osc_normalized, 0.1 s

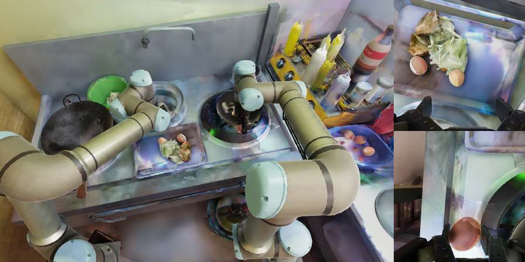R 469 -286 212, -18 -7 -98, 96 19 -19, 44. L 560 121 171, 1 0 -100, -36 93 0, 88. Camera -121 -46 1085, 56 -3 -83, -9 -100 -2

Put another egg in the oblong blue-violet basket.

[-0.039, -0.167, 0.002, 0.001, -0.022, -0.021, 0.02, -0.074, -0.056, -0.079, -0.003, 0.009, 0.008, -0.99]
